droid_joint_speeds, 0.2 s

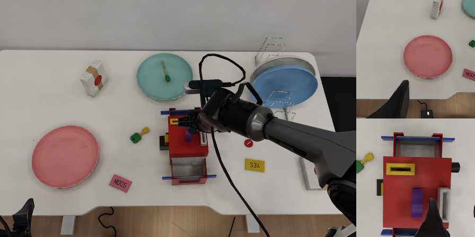R joints 42 102 -64 -19 42 51, 310 -83 192, 30 2 -95, 7 -100 0, 44. L joints 1 -1 -29 2 73 0, 86 316 309, 75 3 -66, 2 -100 -2, 100. Camera -2 1 854, 44 -2 -90, -1 -100 2

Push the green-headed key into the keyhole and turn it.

[0.00, -0.06, 0.09, 0.07, -0.01, -0.03, 0.55, 0.00, 0.00, 0.00, 0.00, 0.00, 0.00, 0.00]
